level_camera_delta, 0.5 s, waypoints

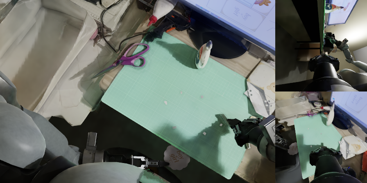R 270 985 160, -31 84 44, 82 0 57, 1. L 85 1020 36, 100 1 -1, 1 -100 -1, 1. Camera 1016, 0 97 25, 100 0 0

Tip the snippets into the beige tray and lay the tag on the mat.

R496503491499500500499 L499500500500500501499
